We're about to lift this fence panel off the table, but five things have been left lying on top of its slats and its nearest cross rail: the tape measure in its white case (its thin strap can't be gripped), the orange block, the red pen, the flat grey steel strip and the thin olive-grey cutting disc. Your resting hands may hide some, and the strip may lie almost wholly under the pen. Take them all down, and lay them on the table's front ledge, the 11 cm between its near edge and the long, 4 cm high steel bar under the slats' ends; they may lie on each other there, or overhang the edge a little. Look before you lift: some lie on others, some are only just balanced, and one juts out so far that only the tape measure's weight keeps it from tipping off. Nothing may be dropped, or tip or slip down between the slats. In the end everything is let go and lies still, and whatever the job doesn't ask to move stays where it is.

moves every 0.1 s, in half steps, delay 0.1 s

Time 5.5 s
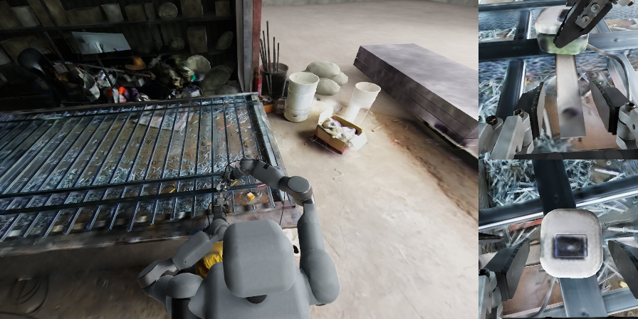C546 R457767443443582506512501599072e560684374 L457770426494547588600501507041e392745302

R494510499500500500466 L503502507500502500468
R496504497500500500468 L502500502500502500468
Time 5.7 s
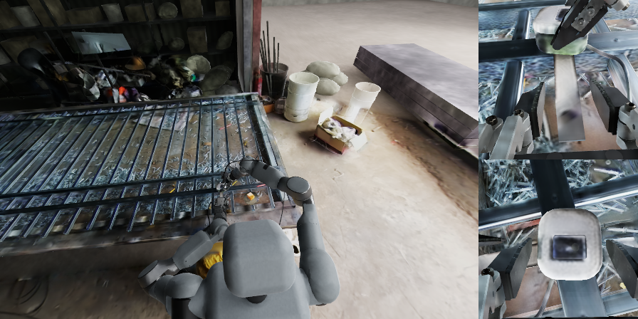C546 R456768443443582506512501599065e560685374 L457771427494547588600501507037e393745303

R498502498500500500478 L500500500500500500478
R498502498500498500488 L500500500500500500489
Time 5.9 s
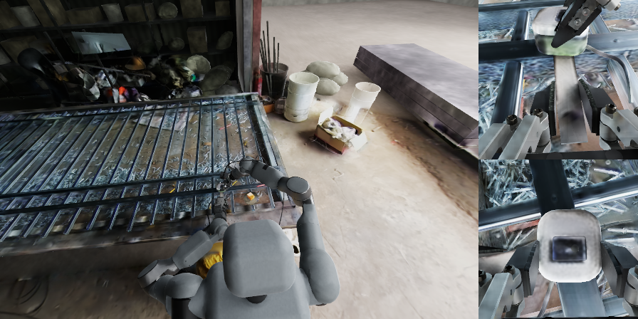C546 R456768443443582507512501599051e559685374 L457771427494547588600501506022e393745303

R498502498500498500488 L500500500500500500489
R498502498500500500488 L502500500500500500489
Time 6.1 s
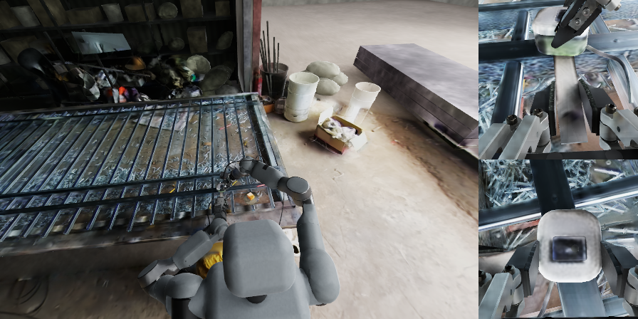C546 R456768443443582506512501599051e559685374 L457771427494547588600501506022e393745303

hold
hold
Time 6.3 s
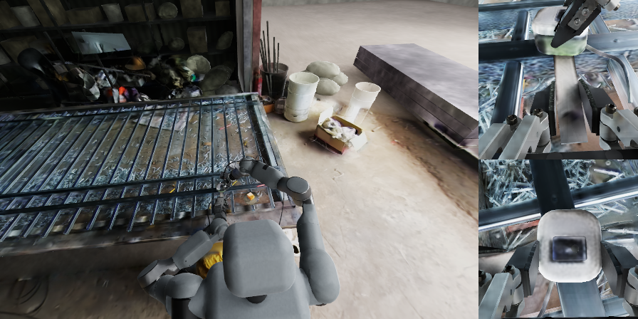C546 R456768443443582507512500599051e559685374 L457771427494547588600501506022e393745303

hold
hold
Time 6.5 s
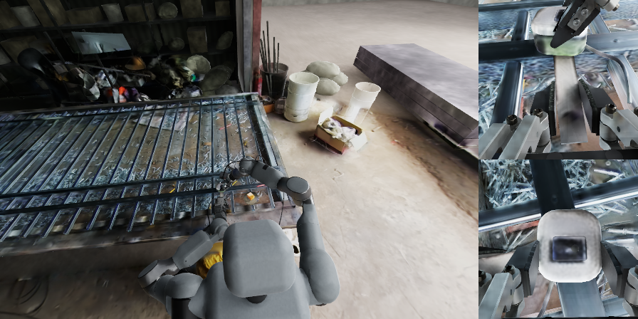C546 R456768443443582507512500599051e560685374 L457771427494547588600501506022e393745303

R504484499 L500490498
R506468499 L501480496
R514444499 L503472493
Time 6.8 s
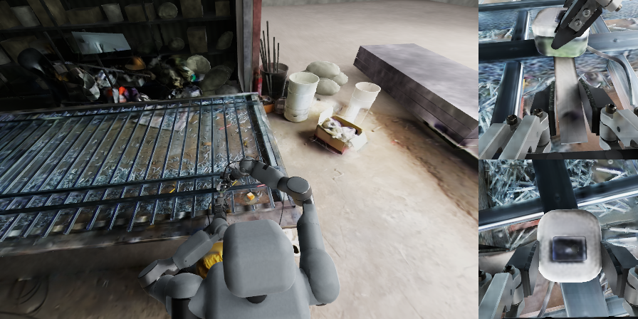C546 R457767442443582506512501599051e560684374 L457770427494548588600501506022e393745303

R521430496 L504470489502502500490
R539448479502492502490 L508480481502516500490
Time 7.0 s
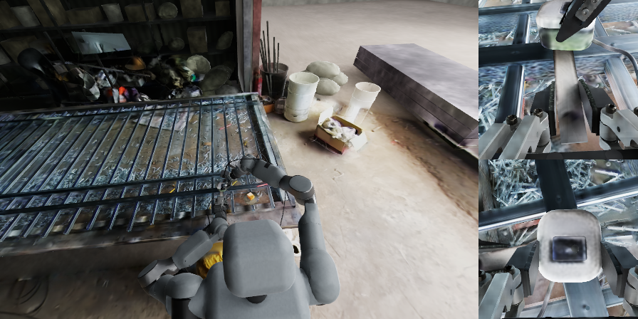C546 R459762442443582506512501599051e563682374 L458768426494548588600501506022e392745303

R548470462502484500490 L511488476502526500490
R545490468500488500490 L502494478500520500490
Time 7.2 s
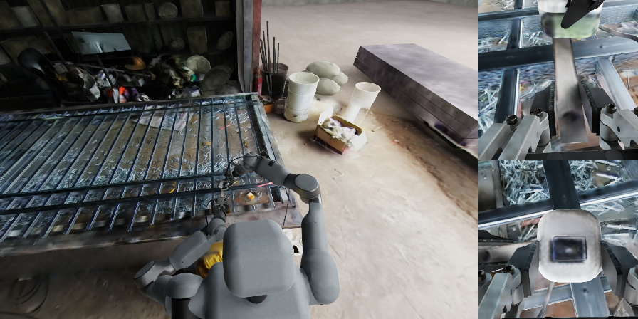C546 R463758439443582504508501600051e568679373 L459766424501547588600501498022e389742301

R543492465500488500490 L509496475500520500490
R550494459502486500490e550472485 L514496470500526500490e452448473
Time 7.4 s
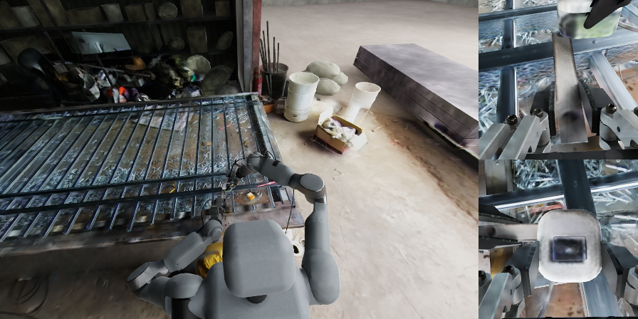C546 R468758436443582501504501600051e573677372 L460766422508547588600501491022e384738298

R549496464502488500490e548472483 L510498469500524500490e456448473
R550498463502488500490 L509496471500524500490
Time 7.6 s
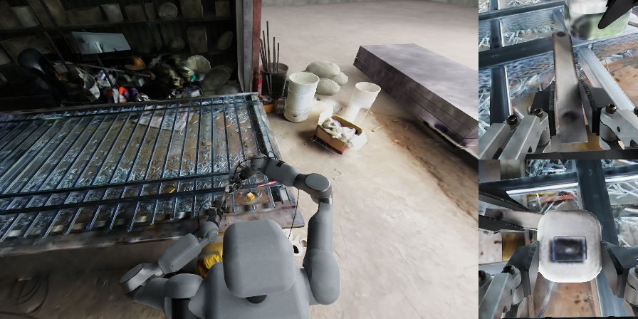C546 R473758432443582499499501600051e578675370 L461766419516547587598501481022e379733295

R551498457500486500490 L514496470502526500490
R552496463500488500490 L509496475502524500490
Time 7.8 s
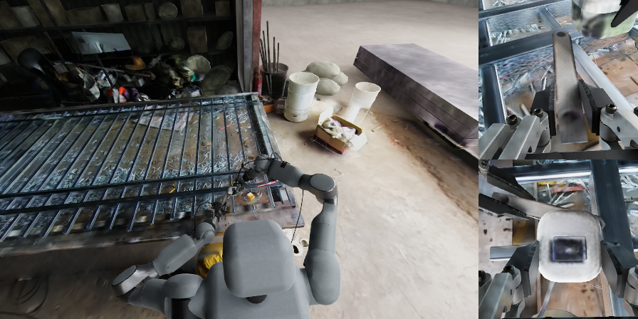C546 R478758427443582496495501600051e583674368 L463766416524547585596500472022e376728293

R550494463502488500490 L511498472500524500490
R553496457502486500490 L512496470500526500490
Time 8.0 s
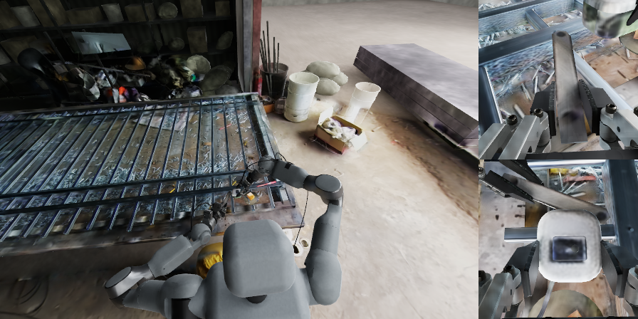C546 R484758423443582493490501600051e588673366 L464766413532547582593500463022e373724290

R548496462500488500490 L509496473500524500490
R548496462500488500490 L507498475502522502490
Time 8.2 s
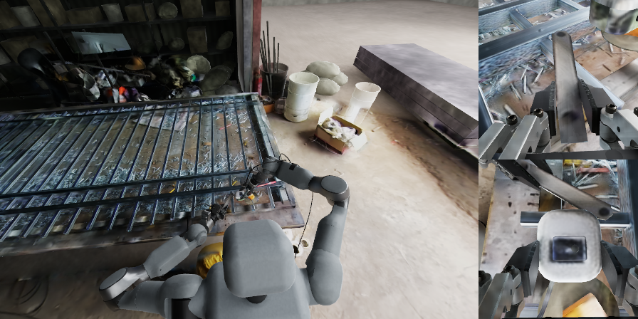C546 R490758419444582491486501599051e593672364 L466766410540547578589500454022e371720288

R552496459502486502490 L507498475502524502490
R550496463502488502490 L509500475500524500490
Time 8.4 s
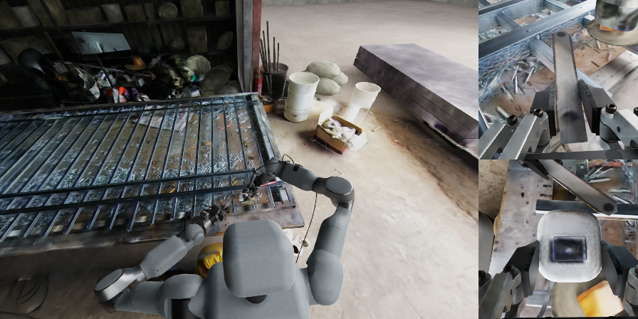C546 R495758415444582488481501598051e597671362 L468766407547547575584500446022e369717286

R550498463502488500490 L506498477500524500490
R550496459502486500490 L507500475500524500490
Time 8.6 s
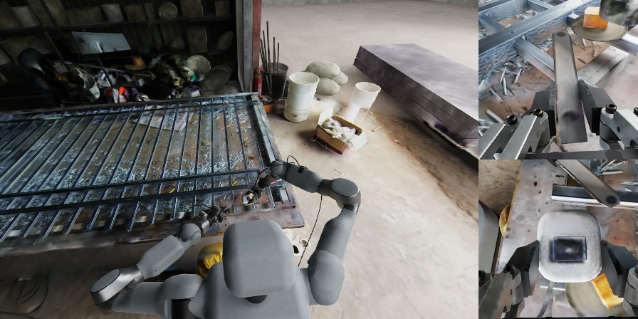C546 R500759411445582486477501597051e601671359 L469766404554547570579500438022e368714285

R550496463500490500490e540508471 L504498478502522500490
R548498462500490500490e540510471 L506500477502524500490
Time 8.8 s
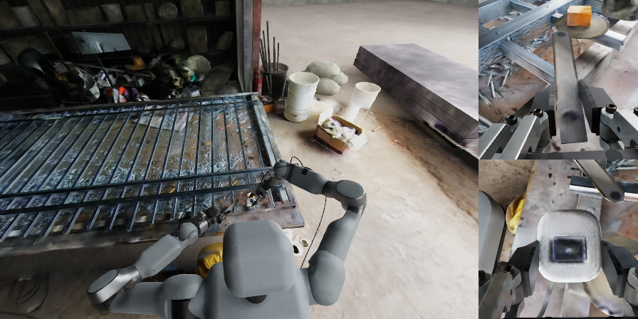C546 R506759407446582483472501596051e605671356 L470765401561547564573500431022e367712284

R546498460502486502490 L507500475502526502490
R545498464502486502490 L504500478500522502490
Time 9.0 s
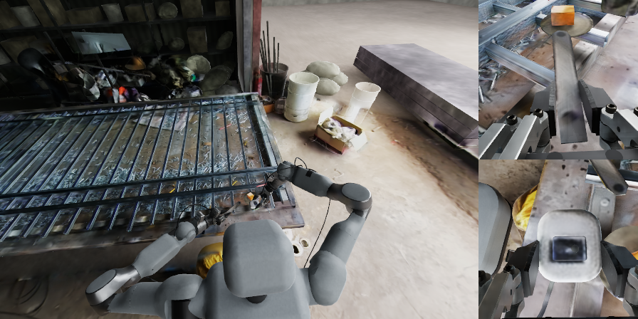C546 R511759403446582481468501595051e609672353 L472766398567547558566500425022e367710284

R542518469500490500490 L506500479500524500490
R540536471500490500490 L508504477502528500490
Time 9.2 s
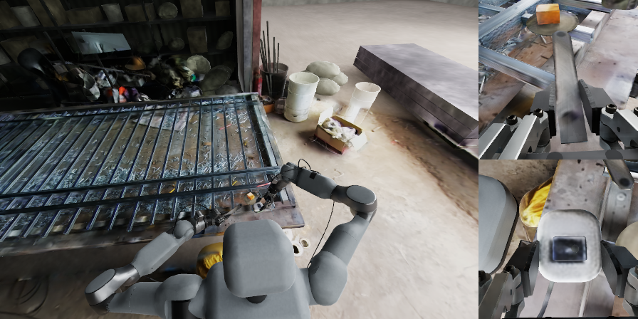C546 R516760399447582479464501593051e612672351 L473766395571547552558500419022e366710285

R529536475500492500490 L502506488502520500490
R515546486 L505518487500516500490
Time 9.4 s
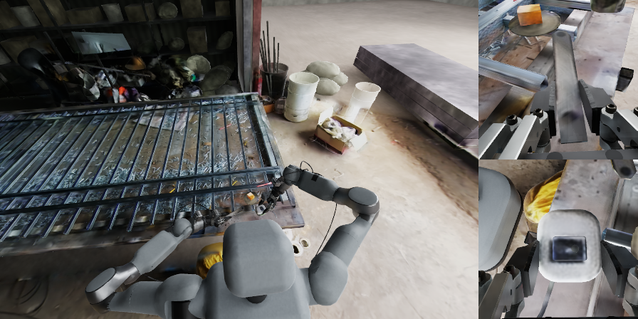C546 R520764396448582477460501592051e614674349 L474766393576547545550501414022e367710286

R503558496 L508532479500518500490
R505544495 L505526487500510500490
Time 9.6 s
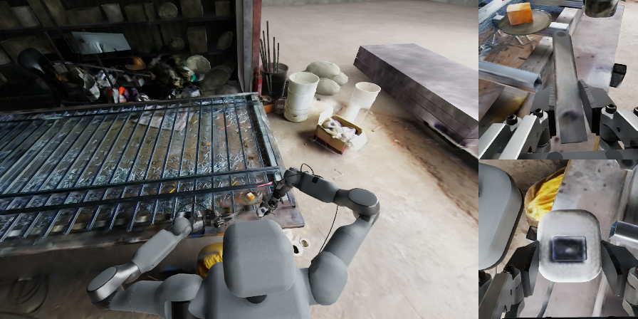C546 R521769395448582477460500591051e615675349 L475768391579547540544501410022e367711287

R502538500 L500538498
R499538508 L500552498
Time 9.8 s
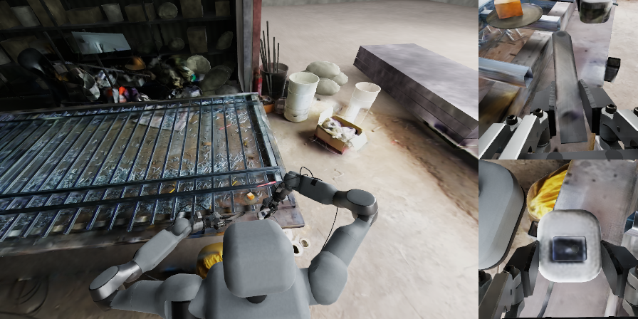C546 R521774394448582476460501591051e614677350 L475771390580547538542501409022e367712288

R499534504 L501552494
R499528504 L498542498
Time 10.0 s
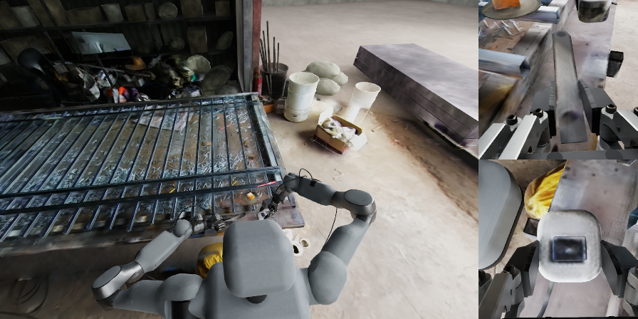C546 R521778394448582476460501591051e614679350 L475776390580547538542501409022e368714288

R499524508e497520504 L500536500
R501524504e500520502 L498536498
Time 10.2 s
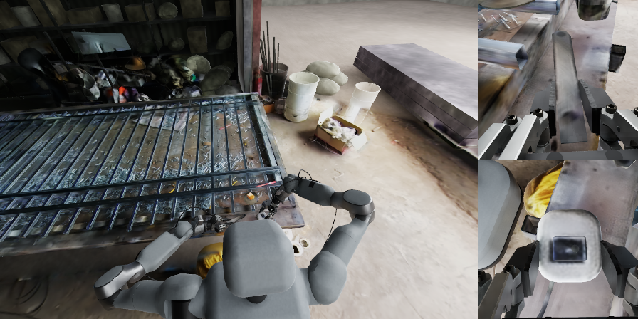C546 R521781394448582476459501591051e613680351 L475780390580547538542501409022e369715289

R499512506 L498524498
R499510508 L498518500e507516497
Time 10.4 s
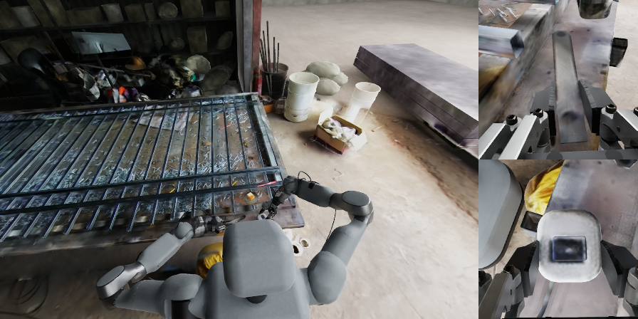C546 R522784394449582476459502591051e613682351 L475783390580547538542501409022e369717289

R496510509 L500518500e507516497
R497510506 L500516500
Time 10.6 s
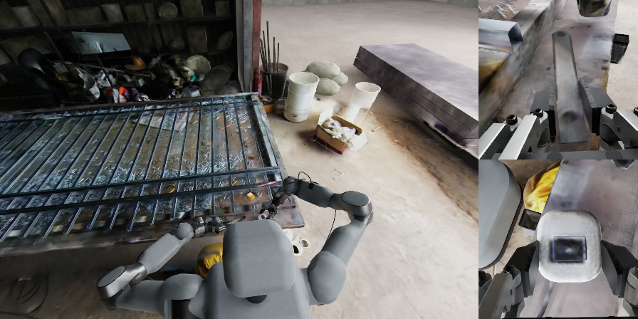C546 R521785394448582476460501591051e613683351 L475785390580547537542501409022e370718289

R499508506 L500514500
R499510506 L500514498
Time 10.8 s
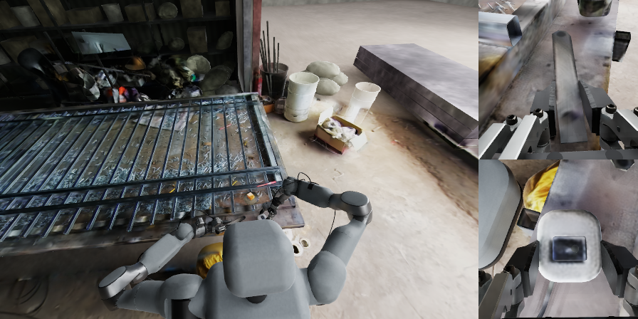C546 R521786394448582476460501591051e613683351 L475786390580547538542501409022e370719289

R499510506 L500516498
R499508506 L500514498
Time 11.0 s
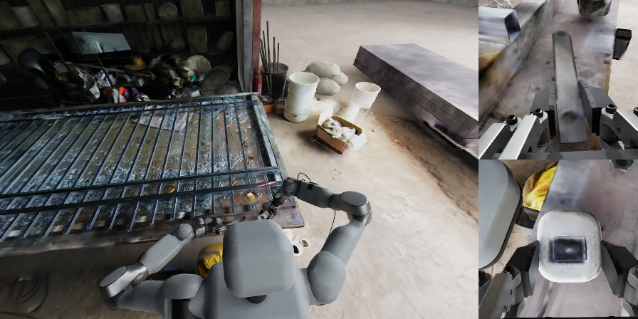C546 R521787394448582476460501591051e612684352 L475787390580547538542501409022e371720289

R499502506502500500516 L500508498500500500516
R499500506502500500516 L500504498500500500516
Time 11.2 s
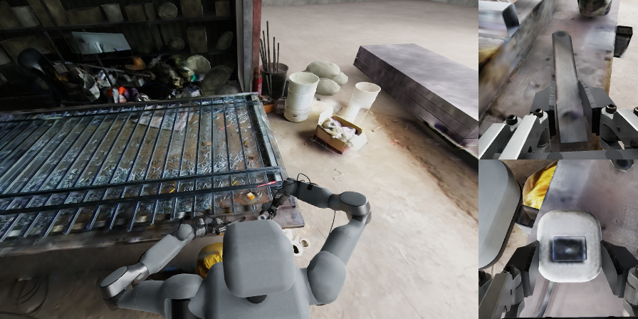C546 R521788394448582476460501591052e612684352 L475788390580547538542501409023e371720289

R499498506500500502513 L500502500500500500513
R499498506
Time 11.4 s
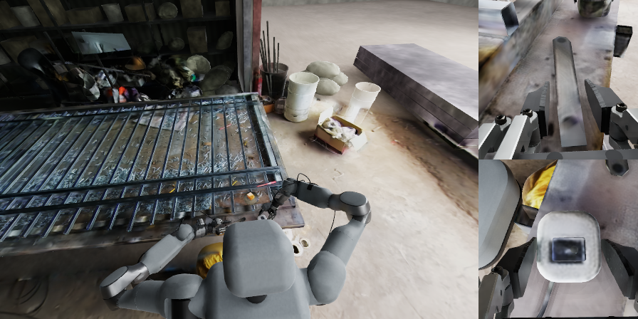C546 R521788394448582476460501591063e612684352 L475789390580547538542501409034e371720289

R499498506
R497498506
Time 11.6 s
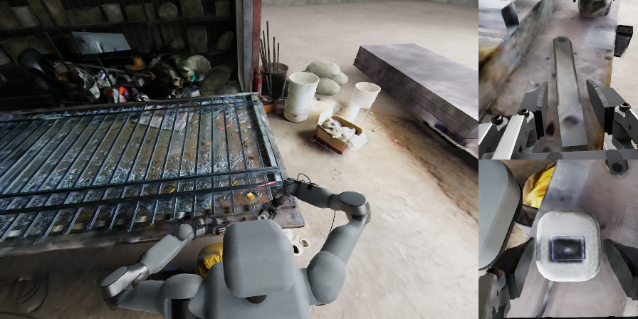C546 R521788394448582476460501591065e612684352 L475789390580547538542501409036e371720289

R497498504
R499498504
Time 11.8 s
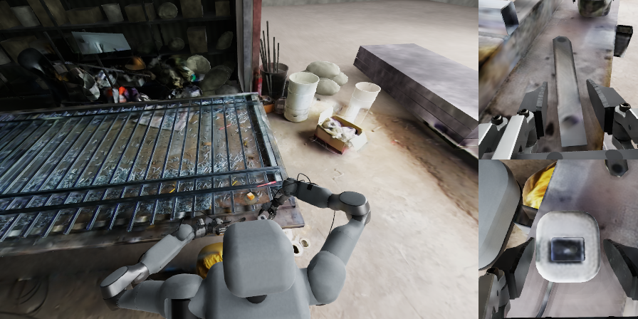C546 R521788394448582476459501591065e612684352 L475789390580547538542501409036e371720289

hold
hold
hold
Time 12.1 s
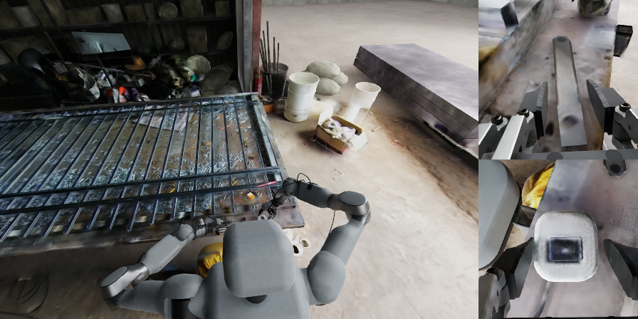C546 R521788395448582476460501591065e612684352 L475789390580547538542501409036e371720289

hold
R502478500 L500484500
R502458500 L500468500
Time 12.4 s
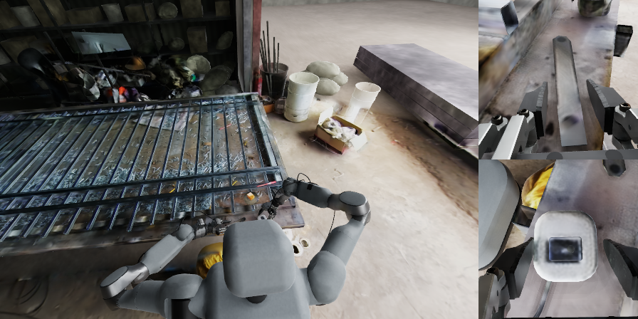C546 R521787395448582476460501591065e612684352 L475789390580547537542501409036e371720289

R506426503 L519444506
R510406502 L536428513
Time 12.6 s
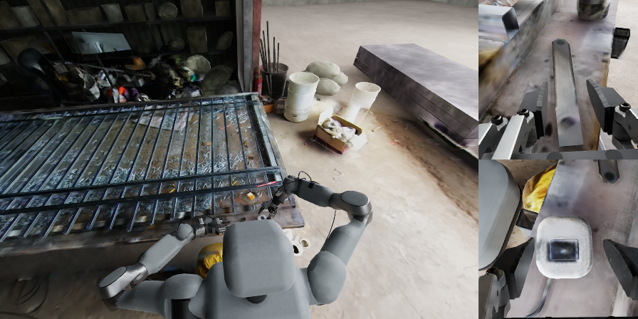C546 R522782395448582476460501591065e613682351 L475786389579548537543500410036e370719289

R518398526502502498500 L556418515
R522404543503502496500 L564418518
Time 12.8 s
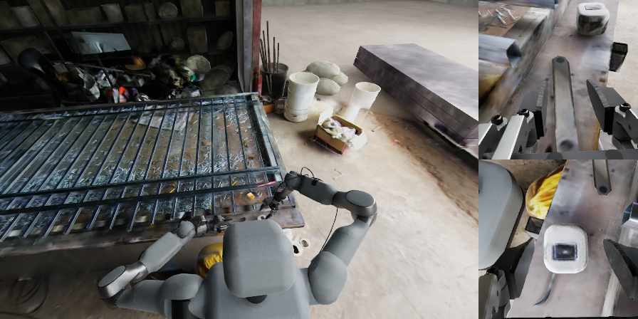C546 R523772396448582476460502591065e615678349 L479780391579548537543500410036e370718290

R523440563505506493491 L559430521
R519474573506508489491 L548442525
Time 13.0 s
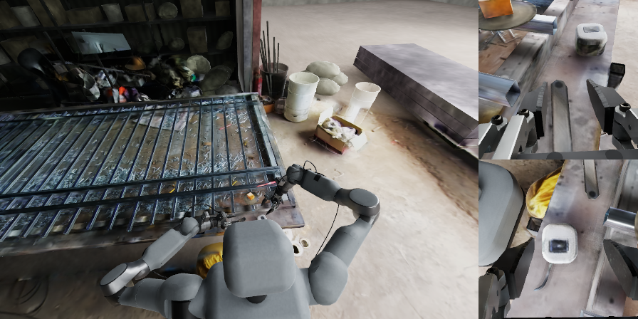C546 R525763401449583477461501592064e614675349 L485773392579548537543500410036e371719293

R519490571504506489493 L542452528
R514494547503504493500 L527466519
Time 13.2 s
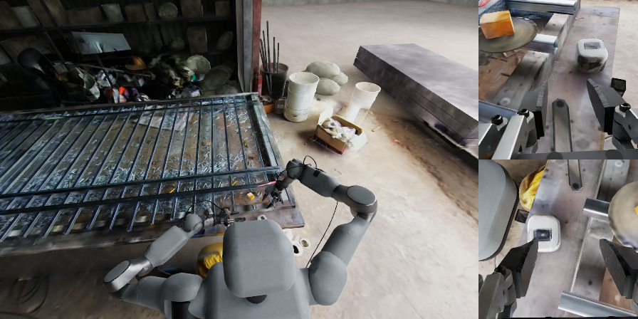C546 R527761408452585479463501593058e612673351 L490769395579548537542500409036e373721296

R515498550503506493492 L522474526503496496509
R519500561502506490492 L521480539503488494509
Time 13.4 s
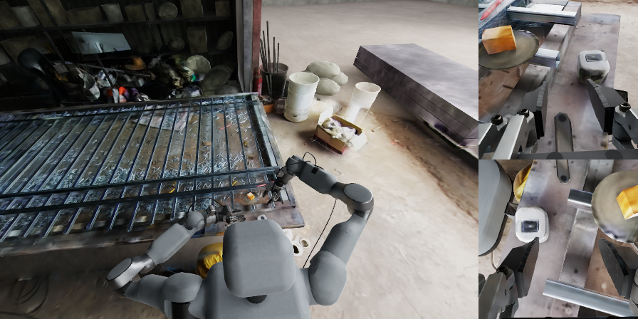C546 R528760413453586481464501593056e609672353 L492766397580547538543501410038e374722298

R521500573502508488494 L524476545505486495507
R517502548501506492500 L515486527503492496500
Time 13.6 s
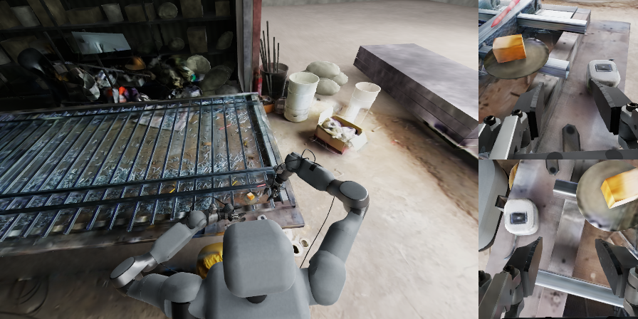C546 R529760419456588483466501594050e606672356 L495764401578545543547501412044e375724300

R517504548503504493493 L513492529501494496508
R519504561502506490493 L510496545503490496507
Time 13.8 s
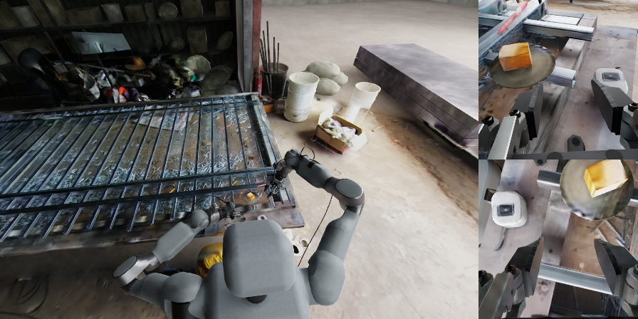C546 R531759424458589485468501595049e602671358 L496763404578544545549501413046e377726302

R517502562502506490495e448490529 L510494545503490496505
R520502567504506489493e446490529 L510492545503490496507
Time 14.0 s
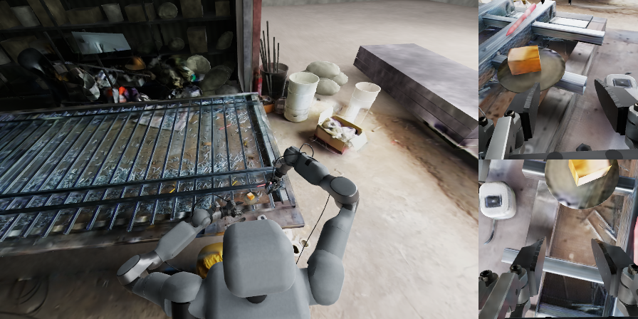C546 R532759430460591486469501595044e598671361 L498763408577543548552501415051e379728303

R526502568504508489494 L509492549503488496506
R517500550503506493500 L507494536503492496505
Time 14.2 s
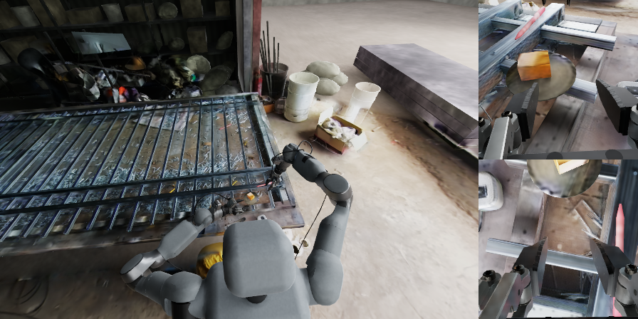C546 R534759437464592488471501596040e592670364 L499763412575541551556501417055e381730305

R515508539501504494500 L505494527503494496506
R513510537 L503494529502494498505
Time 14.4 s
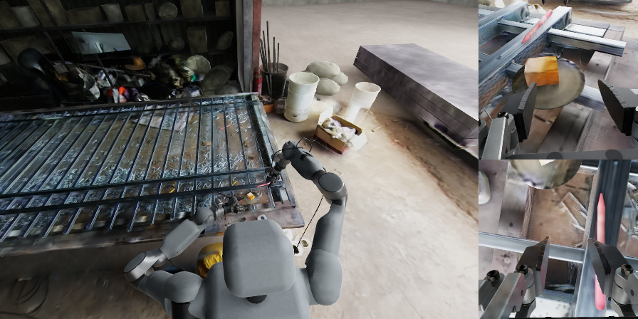C546 R535759441465593490472500596038e588671366 L499763416574540553558501418058e383732307

R510510534501502496500 L505494525502494498500
R510506522e471500511 L503494519
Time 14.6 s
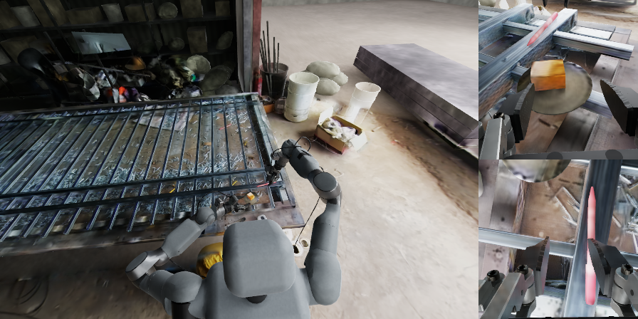C546 R536760445466594490472501596038e584673368 L500763418574539555560501420061e384733308

R505508517e472500509 L501496514
R509510518 L501496516500496498500
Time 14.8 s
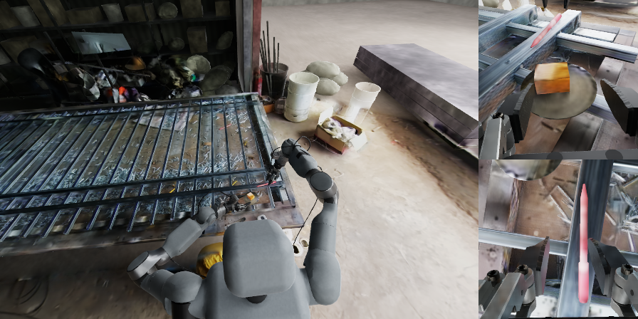C546 R536760447466594490473500596038e581673369 L500763419573539556560501420061e385734309

R507510516 L501494514
R506512513 L502494511
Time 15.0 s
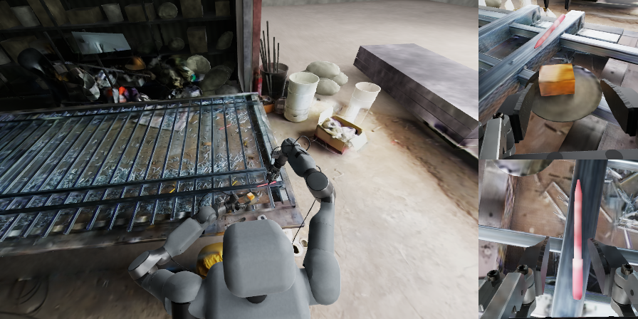C546 R536760449467594490473500596038e578674370 L501763421573538557561501421061e385734309

R504510511 L500496510
R502508511 L502494513502498500505
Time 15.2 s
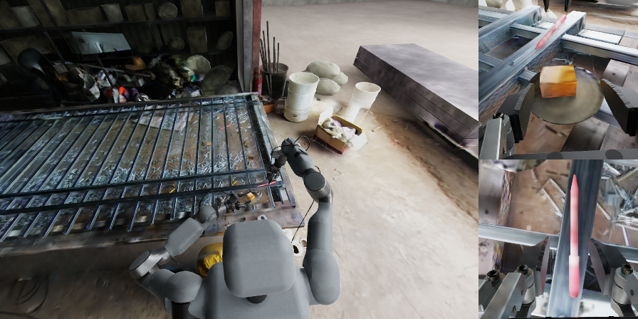C546 R537761450467594490473500596038e576676371 L501763422572538557562501421061e386734310

R502506513 L502494513502496498505
R502508511 L502494511
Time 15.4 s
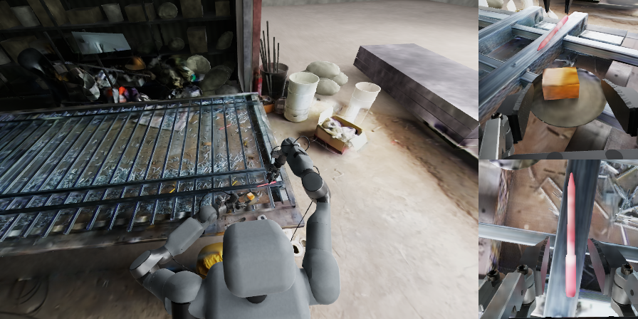C546 R537762451467594490473501596038e574677371 L501762423572538558563501422063e386735310

R501506504 L499498504
R502504500 L500498502
